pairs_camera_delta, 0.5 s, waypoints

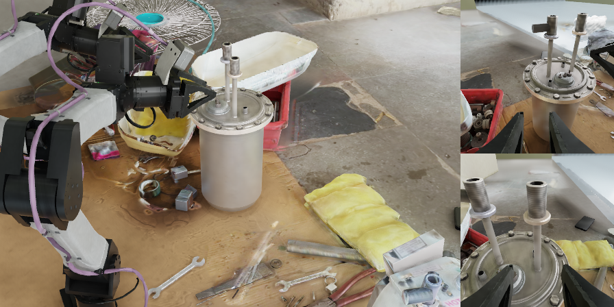R -49 -121 1114, 89 -8 45, 43 52 -74, 39. L -177 -206 1227, 97 23 -2, -15 57 -81, 20. Camera 859, 0 -82 -58

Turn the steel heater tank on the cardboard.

R: position x=+58 y=-2 z=+35 rotation rx=+1.5 ry=+2.3 rz=-3.7 grip=-1 | L: position x=+0 y=+0 z=+0 rotation rx=-0.1 ry=+0.0 rz=+0.1 grip=-1
